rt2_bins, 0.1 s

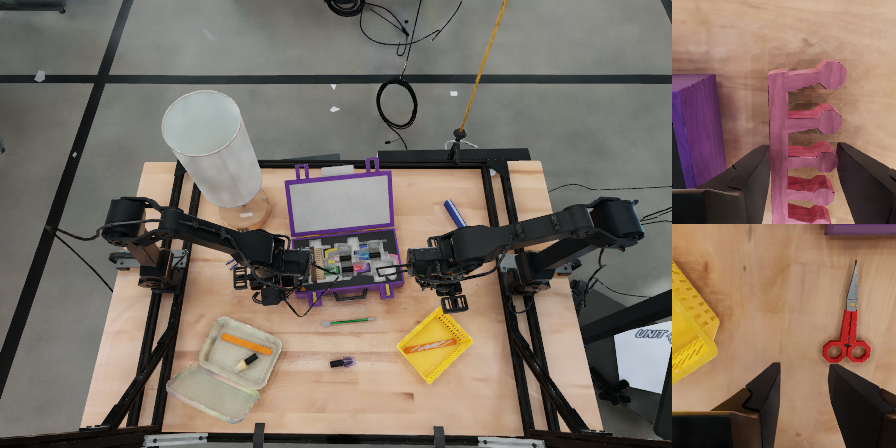R -18 -240 90, 0 0 -100, 99 13 0, 23. L -7 174 34, 0 0 -100, -11 99 0, 33. Camera -299 4 1055, 41 1 -91, 1 -100 -1

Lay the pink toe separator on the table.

0 128 128 128 128 128 128 178 128 129 126 128 128 128 255
